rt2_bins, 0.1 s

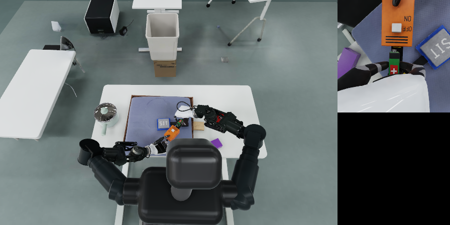R 430 0 197, -28 5 -96, 57 81 -12, 16, tips 9 157 162, 7 191 171, -6 152 121, -27 157 118, -48 161 114. L 351 62 161, 76 -61 21, 16 -14 -98, 41, tips 37 121 189, 41 177 195, 43 128 145, 61 132 143, 79 133 137. Camera -109 29 1241, 50 3 -86, 4 -100 -1

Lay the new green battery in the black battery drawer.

0 128 128 125 128 128 128 255 128 128 128 128 128 128 128 128 128 128 128 128 128 128 128 128 128 128 128 128 128 255 128 128 128 128 128 128 128 128 128 128 128 128 128 128 128
